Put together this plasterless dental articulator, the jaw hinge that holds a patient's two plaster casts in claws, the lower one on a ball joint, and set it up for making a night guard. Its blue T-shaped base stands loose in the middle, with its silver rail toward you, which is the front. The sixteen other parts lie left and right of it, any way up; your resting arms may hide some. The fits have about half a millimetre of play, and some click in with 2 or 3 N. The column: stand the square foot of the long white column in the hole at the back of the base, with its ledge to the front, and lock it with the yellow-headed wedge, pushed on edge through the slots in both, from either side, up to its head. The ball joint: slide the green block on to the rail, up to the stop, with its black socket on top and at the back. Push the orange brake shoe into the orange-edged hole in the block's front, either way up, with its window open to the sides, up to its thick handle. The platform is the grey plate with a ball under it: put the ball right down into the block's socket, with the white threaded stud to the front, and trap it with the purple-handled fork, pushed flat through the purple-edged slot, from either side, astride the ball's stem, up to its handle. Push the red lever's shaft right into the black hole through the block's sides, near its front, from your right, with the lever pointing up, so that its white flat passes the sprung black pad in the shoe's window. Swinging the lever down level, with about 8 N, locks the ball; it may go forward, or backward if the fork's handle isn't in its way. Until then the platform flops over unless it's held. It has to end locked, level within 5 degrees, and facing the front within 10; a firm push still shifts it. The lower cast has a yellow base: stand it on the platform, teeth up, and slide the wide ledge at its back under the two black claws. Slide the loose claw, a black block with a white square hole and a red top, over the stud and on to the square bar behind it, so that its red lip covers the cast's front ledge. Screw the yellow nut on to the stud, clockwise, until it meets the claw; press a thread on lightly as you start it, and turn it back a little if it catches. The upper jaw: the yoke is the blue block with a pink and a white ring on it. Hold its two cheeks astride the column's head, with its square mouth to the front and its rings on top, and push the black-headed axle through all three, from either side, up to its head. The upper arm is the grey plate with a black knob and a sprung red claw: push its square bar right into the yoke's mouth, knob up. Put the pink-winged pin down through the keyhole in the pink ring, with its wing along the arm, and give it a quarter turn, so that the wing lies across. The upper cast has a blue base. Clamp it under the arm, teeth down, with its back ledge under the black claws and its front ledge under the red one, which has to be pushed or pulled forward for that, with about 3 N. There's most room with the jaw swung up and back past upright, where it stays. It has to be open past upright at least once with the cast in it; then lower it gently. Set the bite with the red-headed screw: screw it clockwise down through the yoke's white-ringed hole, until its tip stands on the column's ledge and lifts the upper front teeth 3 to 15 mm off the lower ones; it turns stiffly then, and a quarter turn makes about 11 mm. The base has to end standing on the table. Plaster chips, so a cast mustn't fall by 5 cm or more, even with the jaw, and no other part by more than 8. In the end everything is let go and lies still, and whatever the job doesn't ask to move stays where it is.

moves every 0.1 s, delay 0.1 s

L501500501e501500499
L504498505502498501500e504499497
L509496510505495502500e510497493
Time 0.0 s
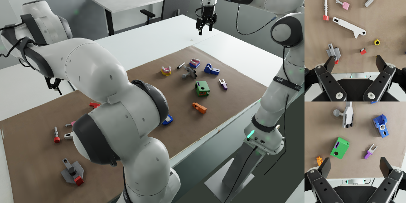C545 R586630531509599494583496556087e649578441 L414633402509599492583497556087e484579316

L515493516508491504500e518496488
L524491521511488505500e528494484
L531490522513484507500e539494480
L537492523514481509500e550494478
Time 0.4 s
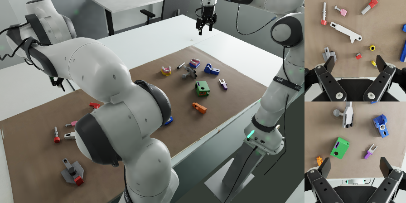C545 R586630531509599494583496556087e649578441 L416632408506600500579495562087e487578315

L540497523514478510500e559496481
L540507522513476511500e567500487
L536520519511473512500e572505495
L529536516508471513500e575511505
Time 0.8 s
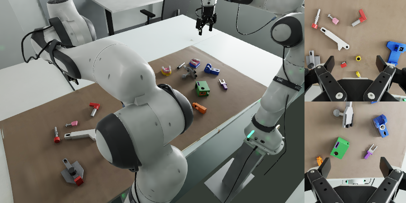C545 R586630531509599494583496556087e649578441 L427631419496599515565491575087e499577313

L519552510506469514500e576517516
L507567502504467515500e575524527
L493580492502466515500e572530536
L480589479500465516500e567536544
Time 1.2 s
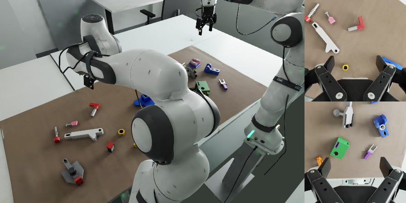C545 R586630531509599494583496556087e649578441 L435646427481596519542491590087e516581317

L468593466498465517500e560541550
L461591455496466517500e552544552
L458585447495468516500e543546552
L458574444495471516500e536545549
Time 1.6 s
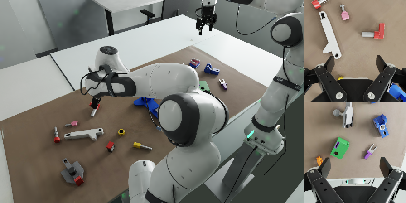C545 R586630531509599494583496556087e649578441 L429676421466594509512495599087e528589330

L462560446495475515500e529542543
L469545453496480513500e524537534
L478527467497486511500e520529524
L486511481498492508500e517522515
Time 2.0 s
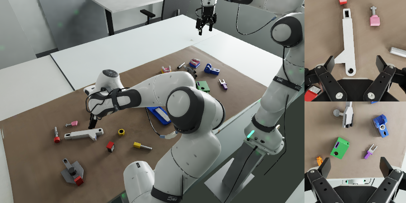C545 R586630531509599494583496556087e649578441 L419696407457590495489500599087e533597341

L493501491500496506500
L496497497500497505500
L497496498500498505500
L497497497500498505500
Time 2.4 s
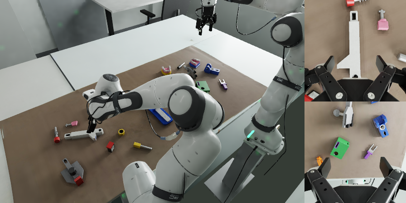C545 R586630531509599494583496556087e649578441 L417699404455589493485501599087e534600343

L497497497500498505500
L497497497500498504500
L499498497499499503500
L500499498
hold
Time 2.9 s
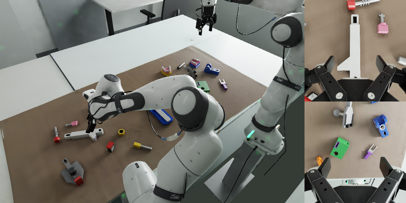C545 R586630531509599494583496556087e649578441 L416698403452587492484500599087e536602344

L502501500
L502501500
L502501500
hold
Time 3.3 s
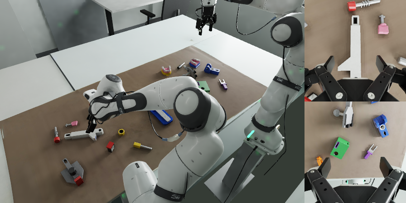C545 R586630531509599494583496556087e649578441 L416698403451587491484501599087e538603345

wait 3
L502501501
L498508500501500499462
L493515500501500499462
L489522500501500499464
L485526500501500499480
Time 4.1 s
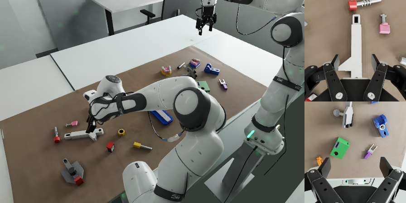C545 R586630531509599494583496556087e649578441 L416699402451587491483501599062e537603345

L487521501
L487518502
L489515504
L490514506
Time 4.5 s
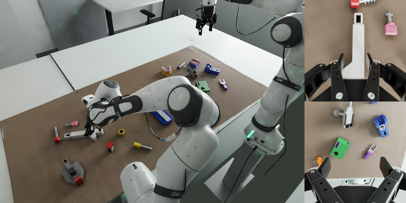C545 R586630531509599494583496556087e649578441 L412706401451587490482501598050e534604349

L492512506
L492510506
L492509507
L493507507
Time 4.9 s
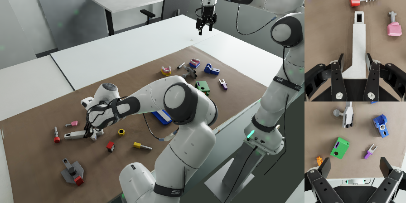C545 R586630531509599494583496556087e649578441 L411709400451587490482501598050e532604351

L493507507
L492507508
L493507508
L494505508
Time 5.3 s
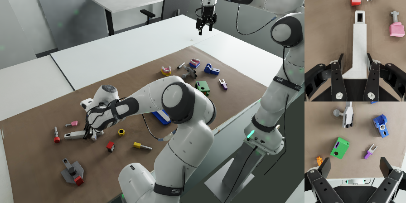C545 R586630531509599494583496556087e649578441 L410711400451587490481501598050e530605352

L495502509
L495501510
L496500510
L496500510
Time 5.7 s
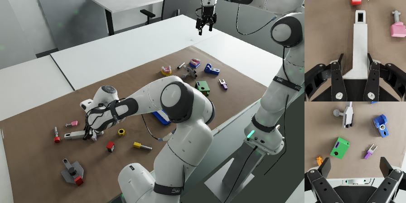C545 R586630531509599494583496556087e649578441 L409712400451587490481501598050e529605353

L496500508
L497500505
L498500502
hold
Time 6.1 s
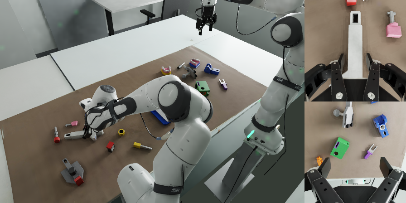C545 R586630531509599494583496556087e649578441 L408712402452587492483500599050e528604354

hold
hold
hold
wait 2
L500500499500500500460
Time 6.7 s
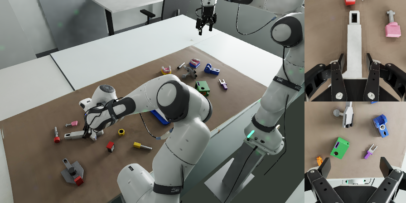C545 R586630531509599494583496556087e649578441 L408712402452588492483500599050e527604354

L500500499500500500460
L500500499500500500460
L500500499500500500468
L501500499500499500471
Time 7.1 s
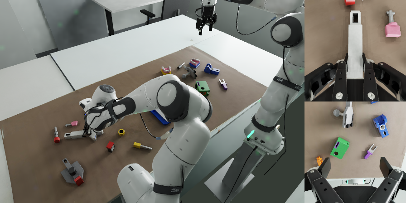C545 R586630531509599494583496556087e649578441 L408712402452588492483500599029e527604354

L501500499500499500471
L501500499500499500471
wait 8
L501495499
L501490499
L500478499
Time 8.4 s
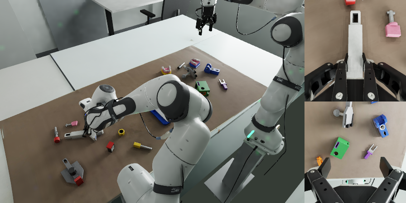C545 R586630531509599494583496556087e649578441 L408712402453588492483500599029e527603353

L498466500
L501456504503500498490
L505452507505500495490
L513451515508500489490
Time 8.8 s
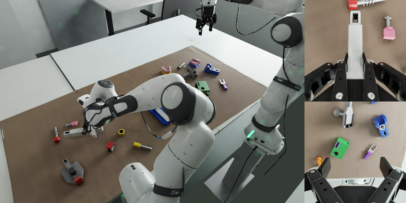C545 R586630531509599494583496556087e649578441 L410704402454589493480498598029e530601349

L520453521512500484490
L529454529514499479490
L534455534516499476490
L540456540516499476490
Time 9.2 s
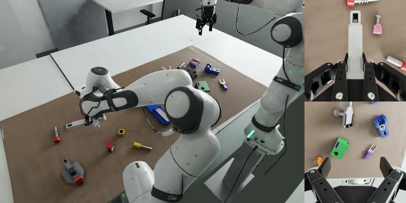C545 R586630531509599494583496556087e649578441 L417689407467594501476491597029e530595340

L543456543516498476490
L540461541514498479490
L535466537512497482490
L530470533510496484490
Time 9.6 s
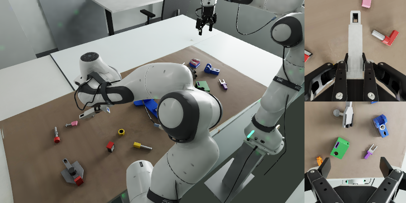C545 R586630531509599494583496556087e649578441 L431677418489598515471483594029e526589332

L518479523507497489490
L517479522506497489490
L519478524507497488490
L524475528507497486490
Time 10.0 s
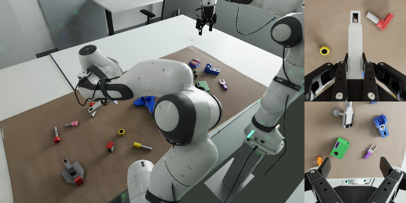C545 R586630531509599494583496556087e649578441 L439672425499598520467480592029e524587329

L517479523506497489490
L518479524506497489490
L520479526507497487490
L525477529507496486490
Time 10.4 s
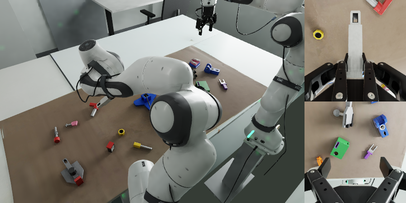C545 R586630531509599494583496556087e649578441 L449666432510596526462479590029e522586328

L517480523506497488490
L518481524506497488490
L520481527506497486490
L525480531507497484490
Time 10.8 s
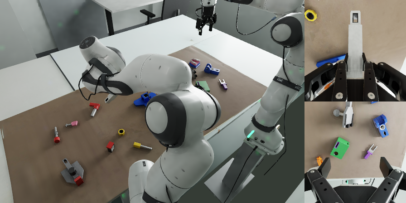C545 R586630531509599494583496556087e649578441 L458662438520593531458479588029e520584327

L518483526505497487490
L519484527506497486490
L521484529506497485490
L526483532507497483490
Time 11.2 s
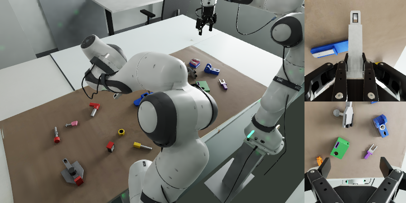C545 R586630531509599494583496556087e649578441 L467659445530588536454481587029e516583326

L517485526506497487490
L516486528506496485490
L517488531507496483490
L518489533507496483490
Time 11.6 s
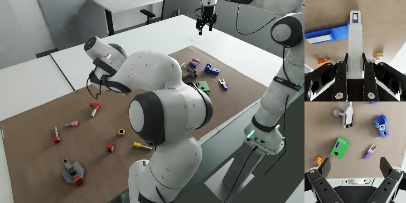C545 R586630531509599494583496556087e649578441 L477658452541582539450484585029e511582326

L518492533508496481490
L510488527507496484490
L512487528508496481490
L506484524508496484490
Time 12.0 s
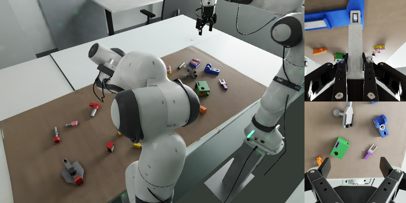C545 R586630531509599494583496556087e649578441 L486661459552574543446490584029e502581328

L507494525508497482490
L507502523508498482490
L502507520507499487490
L495517518505498492490
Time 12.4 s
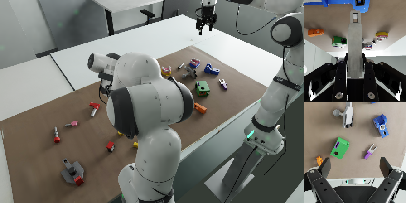C545 R586630531509599494583496556087e649578441 L493660464566557548442498582029e500583332

L493518515504499495490
L493515513504499496490
L491511511504499497490
L490505510504499498490
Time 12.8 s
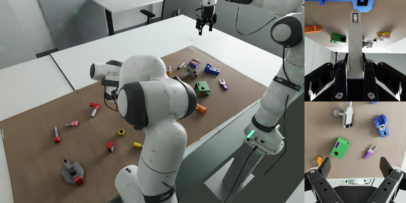C545 R586630531509599494583496556087e649578441 L495668467570551549441502581029e504586340

L489501508504500499490
L488499507504500500490
L488499507504500500490
L488500507504500501490
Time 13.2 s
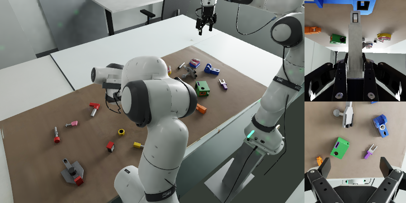C545 R586630531509599494583496556087e649578441 L496671467571550550441503581029e506588343

L488501506504500501490
L488499506504500501490
L488496506504500501490
L488493506504500501490
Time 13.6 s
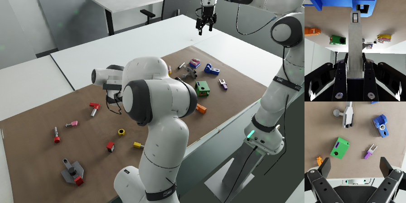C545 R586630531509599494583496556087e649578441 L496673468571549550442503581029e506589344

L488492506504499501490
L488491506504499501490
L488491506504499501490
L490492505503500501490
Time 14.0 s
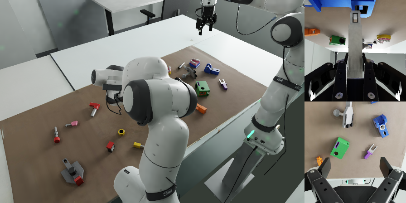C545 R586630531509599494583496556087e649578441 L495674468571549550441502581029e506590344

L493493504
L498494503
L501496502
L502498500
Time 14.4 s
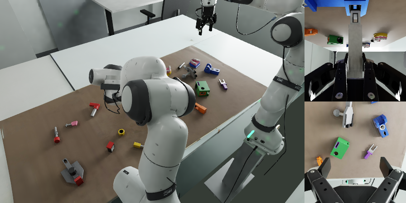C545 R586630531509599494583496556087e649578441 L492672469570549552441500581029e505590345

L502500499
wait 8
L500502498
L500504498
L500506498
L500507498
L500508498
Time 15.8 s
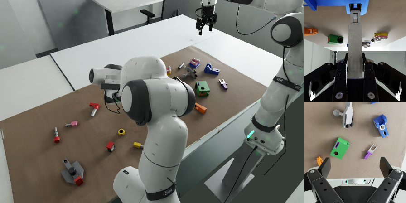C545 R586630531509599494583496556087e649578441 L493672469571548551441500581029e505590345

L500508499
L500508500
L500507500
L500507501
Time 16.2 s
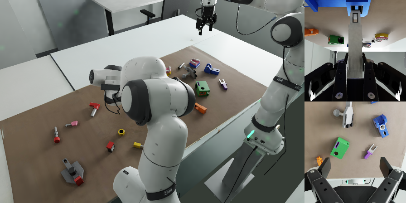C545 R586630531509599494583496556087e649578441 L493673469571548551441501581029e505590345

L500507501
L500508501
L499508501
L499508501
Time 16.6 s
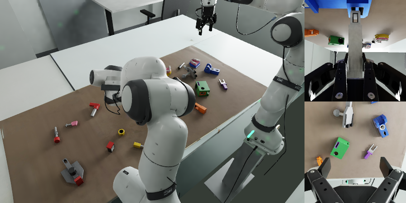C545 R586630531509599494583496556087e649578441 L493674468571549551441501581029e505590345

L499508502
L500506502
L500505503
L500505503
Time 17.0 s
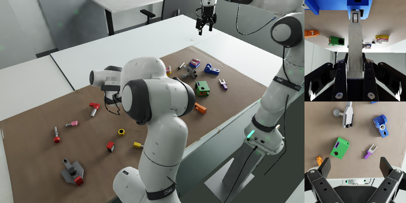C545 R586630531509599494583496556087e649578441 L493675468571549551442501581029e505590346

L500505503
L500505503
L500505503
L500505502
L500504501
L500503500
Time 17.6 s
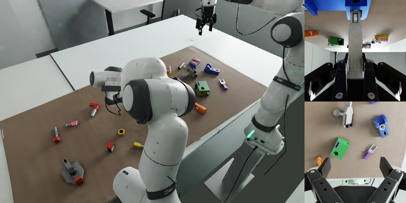C545 R586630531509599494583496556087e649578441 L493676469571548551441500581029e506591346

hold
hold
L501498500
L501497500
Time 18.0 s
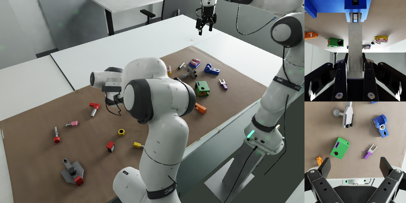C545 R586630531509599494583496556087e649578441 L493677469571549551441500581029e506591347

L501497500
L501497500
L501497500
L501497500
L501497500
L501503500
L501508501
L501508501
L501512500
L501515500
L501515500
L501516500
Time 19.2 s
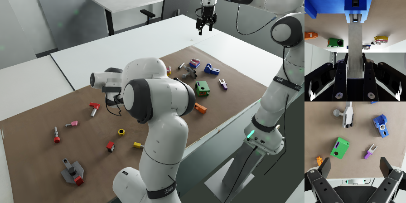C545 R586630531509599494583496556087e649578441 L493678469571548551441500581029e506592348

L501516500
L500513500
L500512499
L500511499
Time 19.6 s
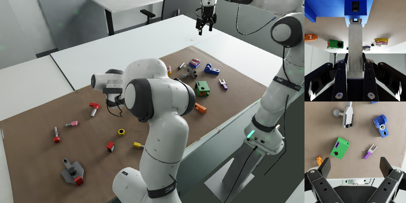C545 R586630531509599494583496556087e649578441 L493681469571549551441500581029e507593349

L500511499
L500512499
L500512499
L500512499
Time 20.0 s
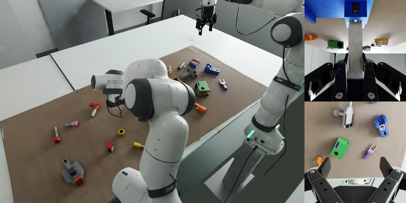C545 R586630531509599494583496556087e649578441 L493681469571548551441500581029e507593349

L500511499
L500511499
L500510499
L500510499
L500510499
